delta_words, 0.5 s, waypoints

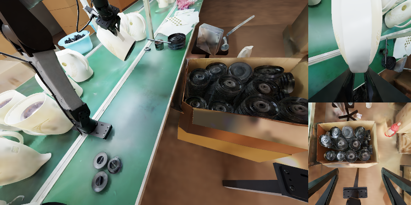R 516 119 224, 14 88 46, 95 1 -30, 98. L -229 182 612, -8 88 48, 55 -36 75, 24. Camera 441, -13 79 59, 99 17 0

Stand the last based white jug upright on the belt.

R right 0 L left 92 up 13 away 51 tipaway 4 ccw 9 tipleft 21 close 10
